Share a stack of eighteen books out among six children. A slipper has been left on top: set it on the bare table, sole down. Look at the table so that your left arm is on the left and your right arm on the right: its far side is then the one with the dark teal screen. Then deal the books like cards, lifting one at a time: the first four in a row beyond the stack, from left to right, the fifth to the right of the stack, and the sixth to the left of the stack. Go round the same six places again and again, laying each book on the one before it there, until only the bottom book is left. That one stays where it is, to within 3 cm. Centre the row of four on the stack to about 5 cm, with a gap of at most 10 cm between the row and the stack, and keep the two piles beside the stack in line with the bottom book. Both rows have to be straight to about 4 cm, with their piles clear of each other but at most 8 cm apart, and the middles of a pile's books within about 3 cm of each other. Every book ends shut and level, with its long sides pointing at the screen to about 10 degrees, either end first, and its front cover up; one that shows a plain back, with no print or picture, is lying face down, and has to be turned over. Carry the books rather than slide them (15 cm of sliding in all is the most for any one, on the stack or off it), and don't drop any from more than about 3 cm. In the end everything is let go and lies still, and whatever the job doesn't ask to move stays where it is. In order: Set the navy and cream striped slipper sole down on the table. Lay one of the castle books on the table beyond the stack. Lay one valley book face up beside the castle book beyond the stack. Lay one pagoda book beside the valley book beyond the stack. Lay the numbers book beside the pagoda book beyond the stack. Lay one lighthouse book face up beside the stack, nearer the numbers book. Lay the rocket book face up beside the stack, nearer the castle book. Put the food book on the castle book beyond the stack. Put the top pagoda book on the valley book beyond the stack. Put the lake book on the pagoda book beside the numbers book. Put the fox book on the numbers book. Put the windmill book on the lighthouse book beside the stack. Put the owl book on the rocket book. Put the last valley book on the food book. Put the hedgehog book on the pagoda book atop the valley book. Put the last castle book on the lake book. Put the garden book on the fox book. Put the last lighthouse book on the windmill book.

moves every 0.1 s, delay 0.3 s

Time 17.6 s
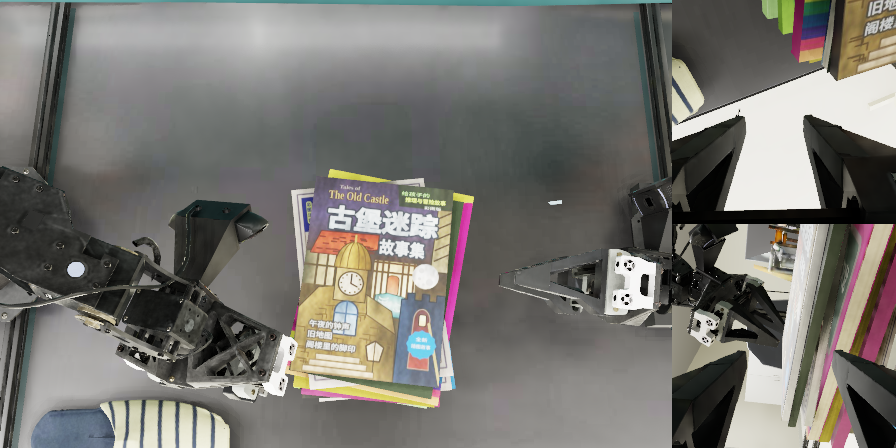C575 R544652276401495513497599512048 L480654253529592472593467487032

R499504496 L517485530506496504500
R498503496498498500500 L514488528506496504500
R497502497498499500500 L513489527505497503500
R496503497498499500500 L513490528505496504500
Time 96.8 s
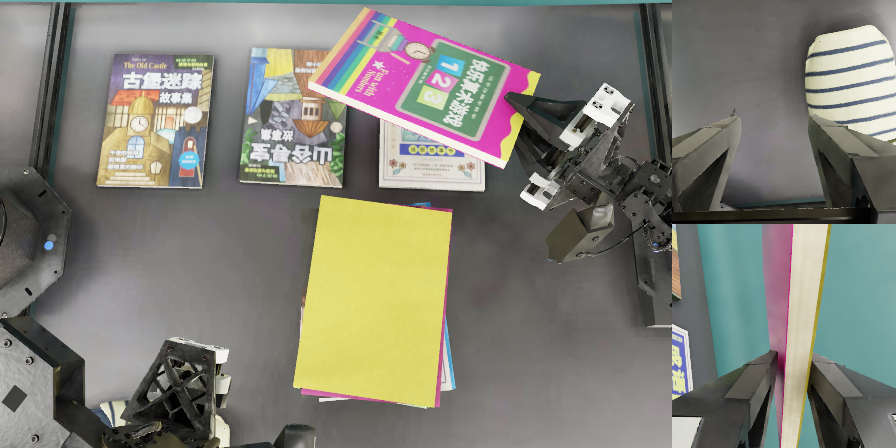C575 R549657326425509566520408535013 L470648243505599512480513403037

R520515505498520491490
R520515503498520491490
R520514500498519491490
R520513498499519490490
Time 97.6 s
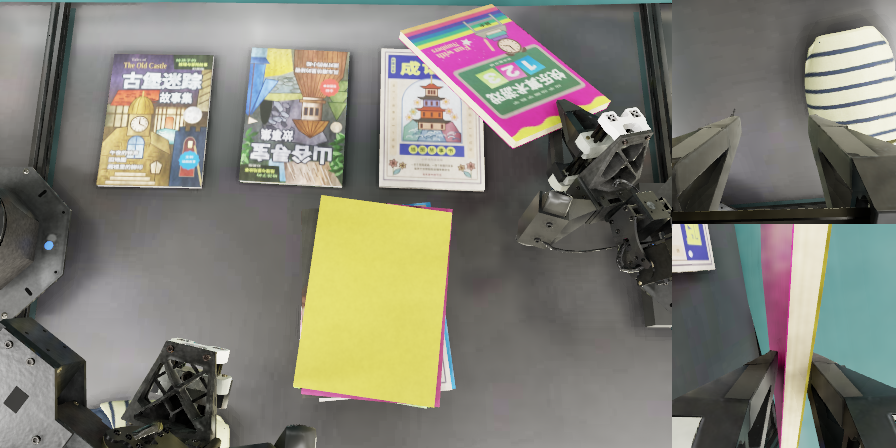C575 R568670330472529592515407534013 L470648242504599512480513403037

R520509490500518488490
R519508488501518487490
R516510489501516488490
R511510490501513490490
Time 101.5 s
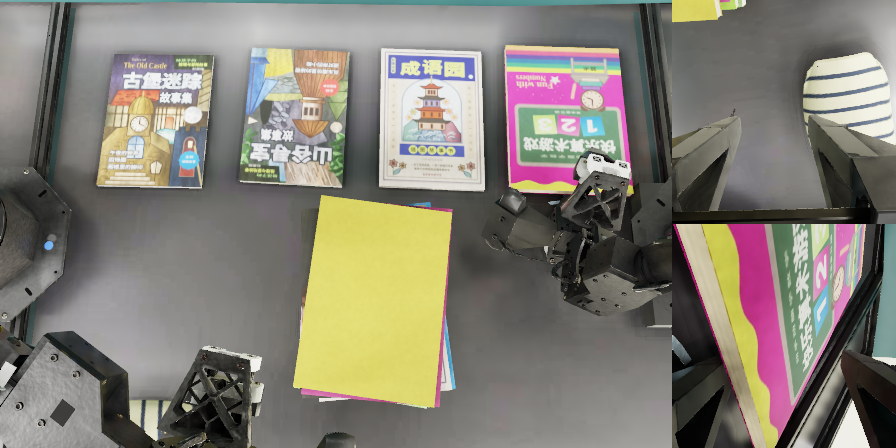C575 R582693318524554581514416552058 L478648241504599512481513403037

R497475484497499503500 L509500503
R497476498494500507500 L510501504
R496483507491500510500 L510500504500499501500
R496493515489500514500 L511500504
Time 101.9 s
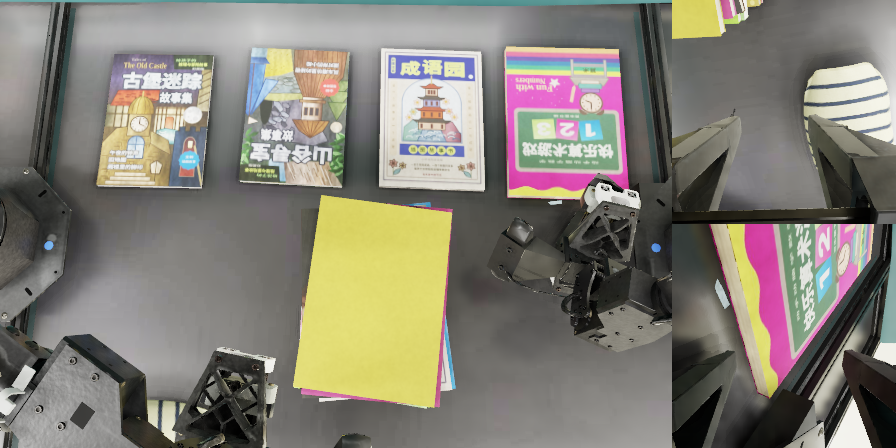C575 R582690309522556580516417553059 L480649241504599512481513403037

R496499520489500517500 L510501504
R494501520489499519500 L510500504
R493501519489499520500 L510501503499499500500
R491500516490499520500 L509500504
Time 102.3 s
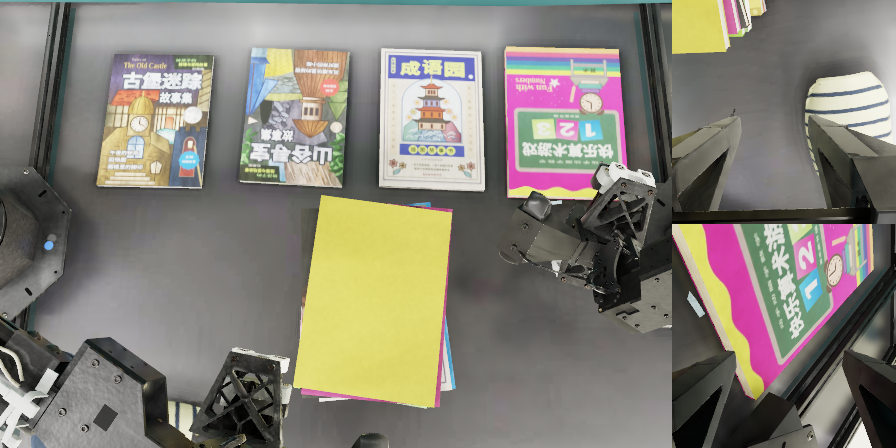C575 R580685312513566574528426561059 L483649241503599513482513403037

R489499514491498521500 L509500504
R488498512492497521500 L509500504
R487496510492497521500 L509500504500498500500
R485494507492497521500 L510500504
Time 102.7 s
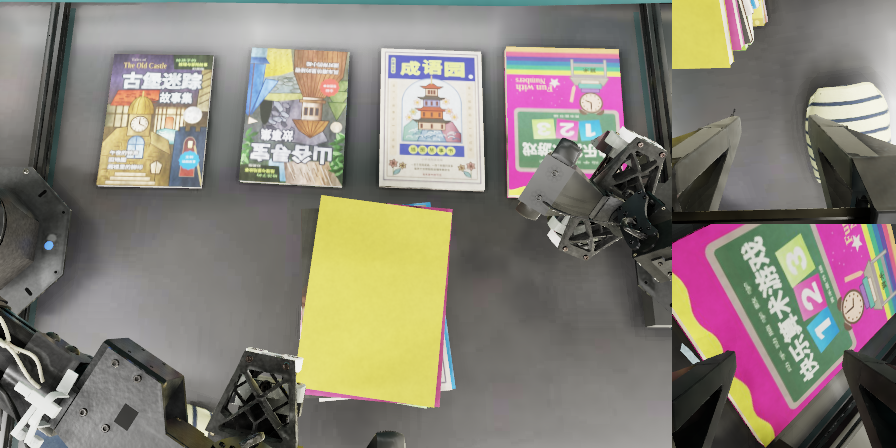C575 R577684318495576565545444570059 L486649241503599513483513402037

R484493506493496520500 L510500505
R481490503493495521500 L510500505
R480489502493495520500 L510501505
R477486499492494520496 L510500505
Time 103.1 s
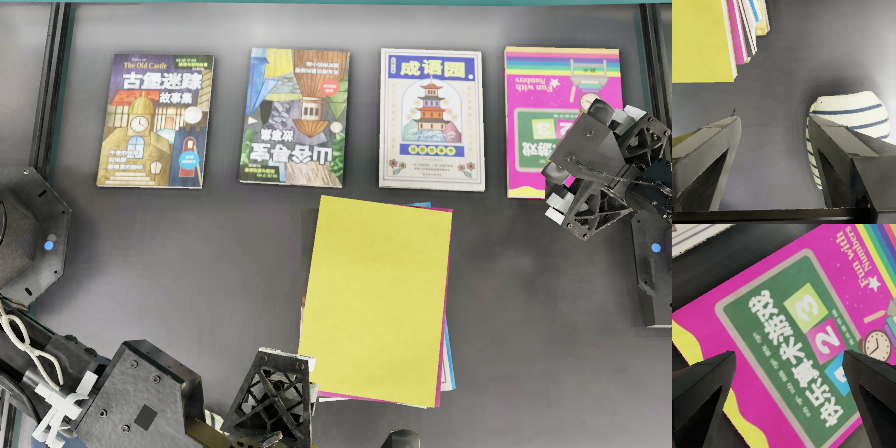C575 R572683322472577557556465575059 L489650241503599513483513402037

R475484496491493520500 L510500506
R473482493490492519500 L510500506500499500500
R471481491489491518500 L510499505
R468479489487491517500 L509500506
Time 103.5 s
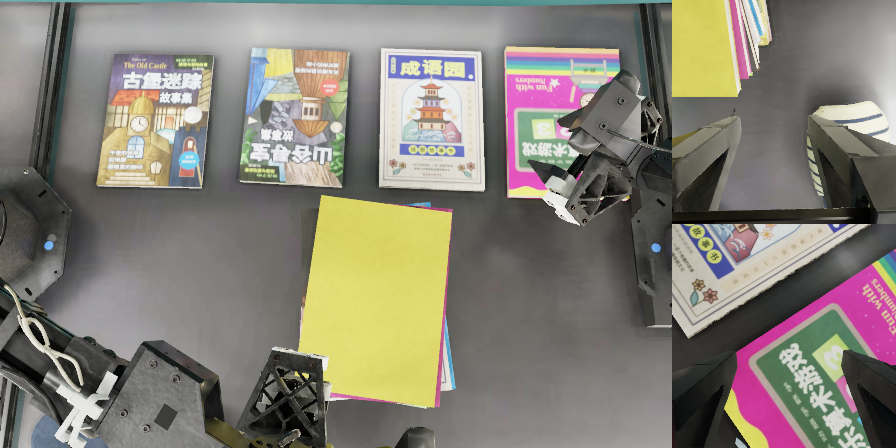C575 R565678323450572549560487579057 L491651241503599513484513402037

R465475488486490516500 L509500506
R466476489487490515500 L509499506500499500500
R475482491489492509500 L507498505
R475483490488490506500 L507499506
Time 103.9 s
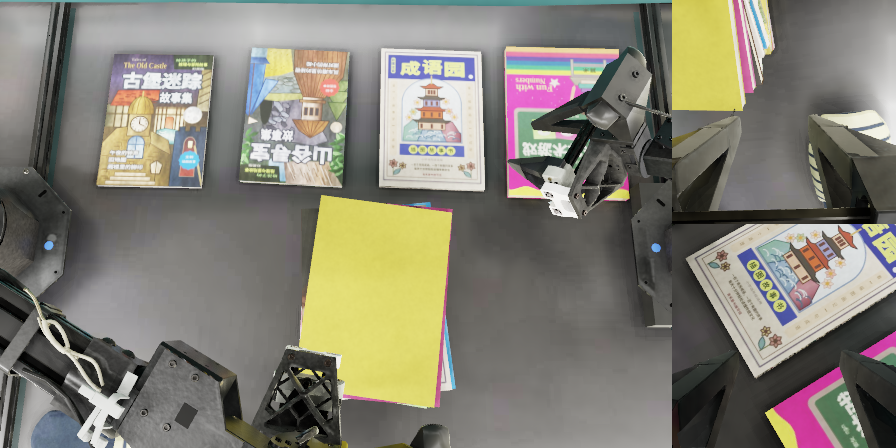C575 R556673320432565534553512584056 L494652241502599513484513402037

R471481487486486505500 L508499506
R468481485485484505500 L509499506
R469481487483485504500 L509500506499499500500
R469482487482486503500 L509499507
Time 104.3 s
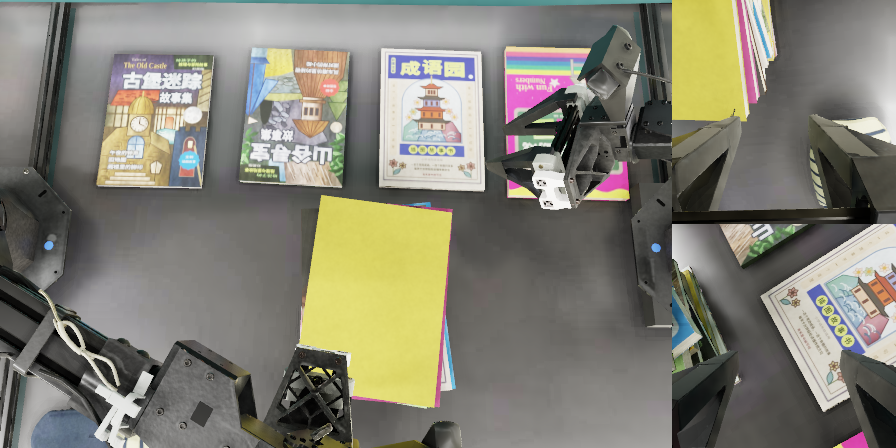C575 R546666317421559517544534584056 L496652242502599513485513402037

R471482489482486502495 L509499506
R473484489482485502495 L508500506
R474485491481485501500 L508501506500499500500
R476486492481486500500 L508500506
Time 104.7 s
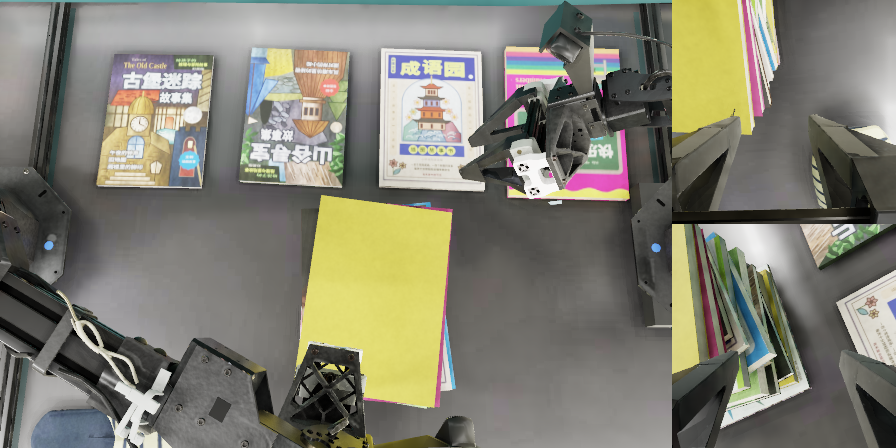C575 R537662313419558491529553580055 L499653243502599513485513402037

R477487494482486499500 L507500506
R478488494482485499500 L507500506
R480488496483485499500 L508500506
R482490497483485499500 L508500507500499500500
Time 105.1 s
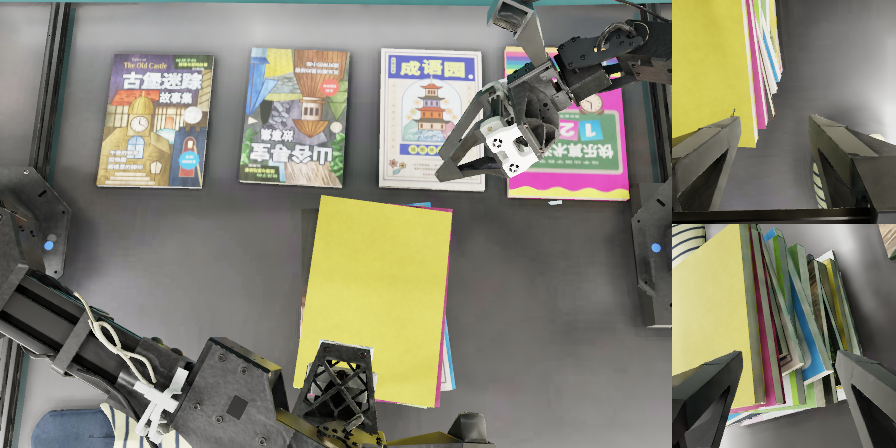C575 R529659309423554465519571568052 L501654243501599513486513402037

R483490498483484500500 L508500507
R485491499483484499500 L508500507
R487492501483484500500 L507500507
R488492502483484500500 L507500507
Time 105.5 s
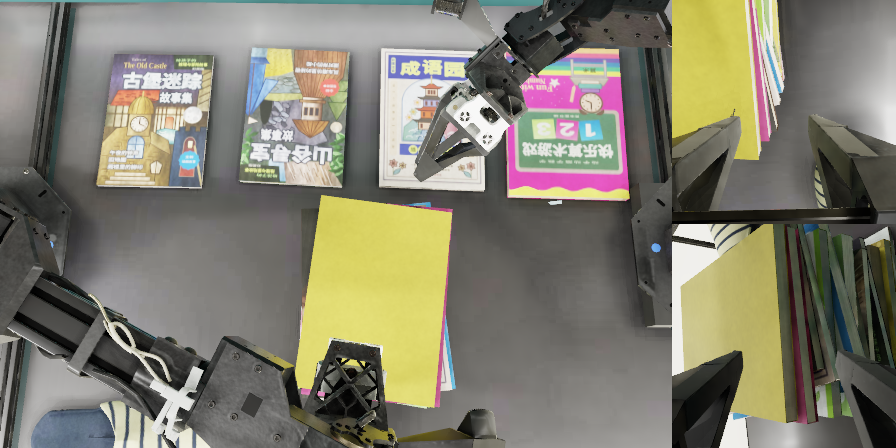C575 R522657308434547442513584553052 L503655244501599513486513402037

R490493502483484501500 L506500506
R491494504483484501500 L506501506
R492495505484483502495 L505502506
R494496507484483503495 L505502506499499500500
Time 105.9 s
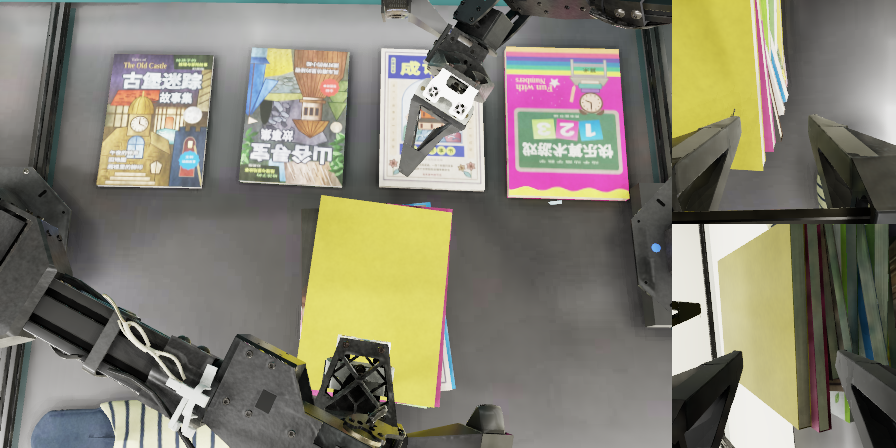C575 R519658308448535422509593536052 L504657244501599513487513402037

R497497508484483504500 L504504506
R498498508484483505500 L504503506
R499500505485485506500 L504502505
R499501501487487507500 L503503504
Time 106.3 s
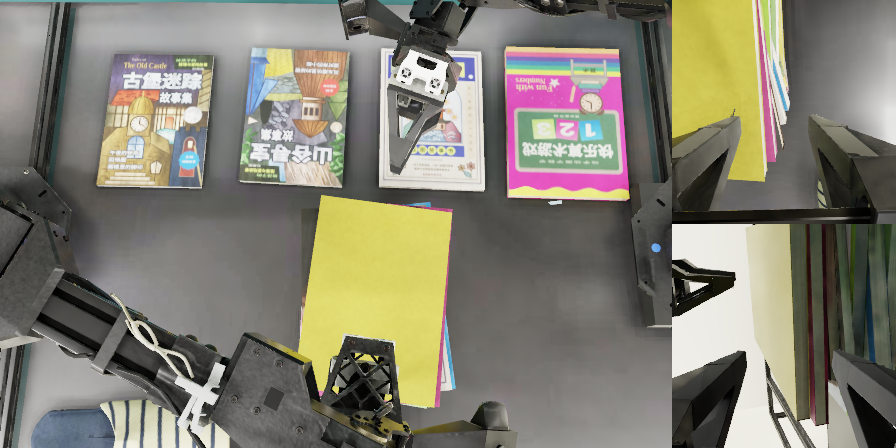C575 R516660310466519408507598518048 L506658245501599513487513402037

R499496498491492507500 L502502505
R498494493495495507500 L501502505
R497493492497497507500 L500502505
R496494491498498507500 L500503506
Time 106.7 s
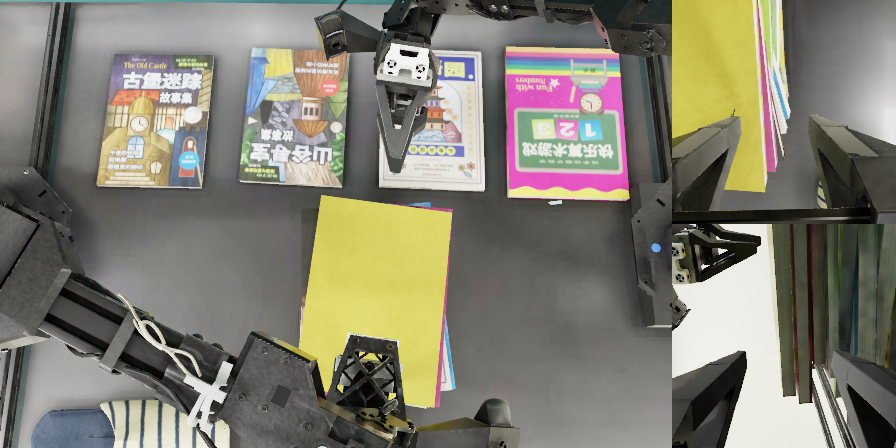C575 R517665313481503402506600502047 L507660245501599513487513402037

R497494491498498506500 L500503506
R497494491498498506500 L501502505
R497495491497499506500 L500501503
R497494492497499506500 L500501503
